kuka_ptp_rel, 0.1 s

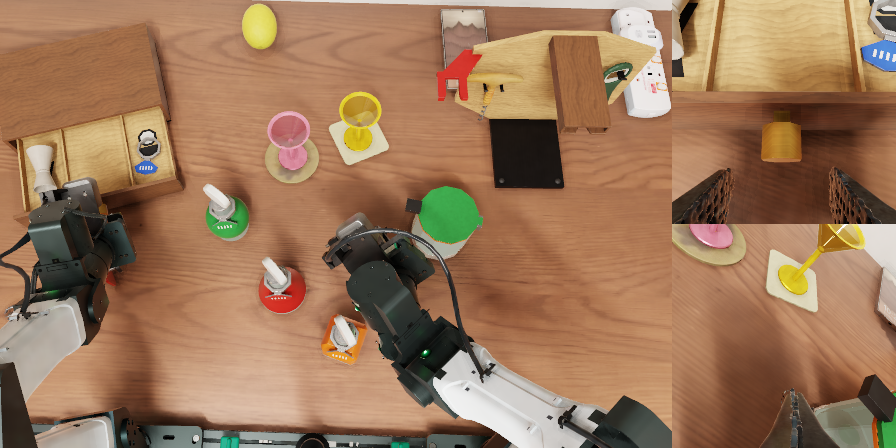R joints 45 78 22 21 31 -19, 299 -83 95, 86 12 -50, 42 -72 56, 0. L joints 11 82 22 14 -3 -4, 318 332 41, 67 21 -71, 30 -95 0, 50. Camera 47 -26 869, 32 1 -95, 3 -100 0

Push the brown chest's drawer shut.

R: PTP_REL {A1 -0.42, A2 1.30, A3 -1.63, A4 3.99, A5 0.16, A6 -0.95}
